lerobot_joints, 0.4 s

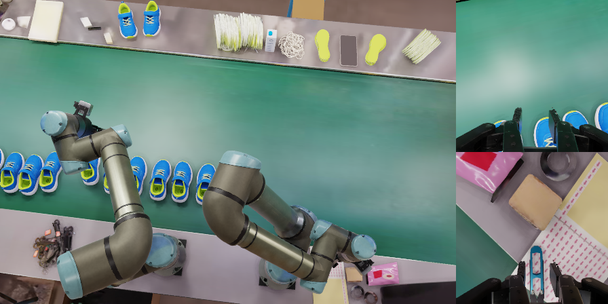R joints -17 -125 156 -121 -90 -151, 74 -435 47, 1 0 -100, -70 71 0, 32. L joints 118 -95 115 -125 -103 -138, 399 509 229, 33 -9 -94, -26 -97 0, 35. Camera -132 -39 1714, 32 4 -95, 12 -99 0
{"right_j1.pos": -17.4, "right_j2.pos": -125.3, "right_j3.pos": 156.1, "right_j4.pos": -121.3, "right_j5.pos": -89.7, "right_j6.pos": -151.1, "right_grip.pos": 37, "left_j1.pos": 118.1, "left_j2.pos": -95.5, "left_j3.pos": 115.2, "left_j4.pos": -125.0, "left_j5.pos": -103.2, "left_j6.pos": -138.2, "left_grip.pos": 40}

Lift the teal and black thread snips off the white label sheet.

{"right_j1.pos": -16.5, "right_j2.pos": -121.3, "right_j3.pos": 158.3, "right_j4.pos": -127.4, "right_j5.pos": -90.2, "right_j6.pos": -151.3, "right_grip.pos": 37, "left_j1.pos": 118.1, "left_j2.pos": -95.5, "left_j3.pos": 115.2, "left_j4.pos": -125.0, "left_j5.pos": -103.2, "left_j6.pos": -138.2, "left_grip.pos": 41}
